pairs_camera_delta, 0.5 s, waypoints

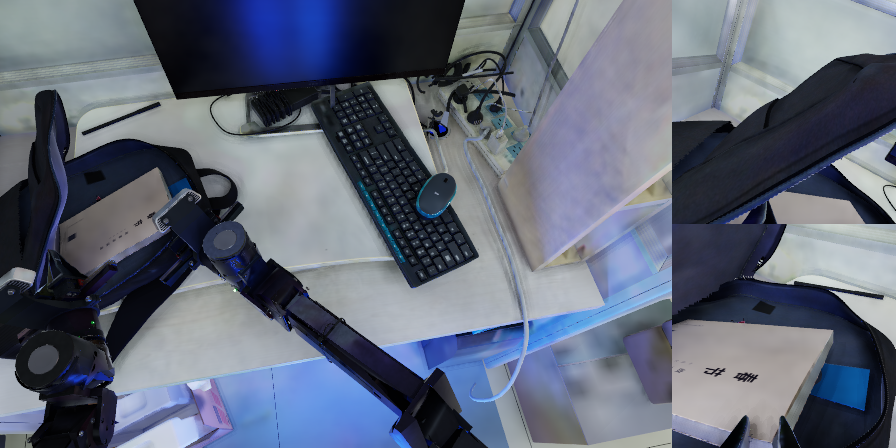R -267 -4 721, -77 -43 47, 61 -71 35, 15. L -393 48 600, -51 -76 40, 79 -60 -14, 0. Camera 807, 1 -44 -90

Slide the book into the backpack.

R: position x=+0 y=+1 z=+2 rotation rx=-0.3 ry=+0.3 rz=+0.0 grip=+4 | L: position x=+0 y=+0 z=+0 rotation rx=-0.1 ry=-0.1 rz=+0.0
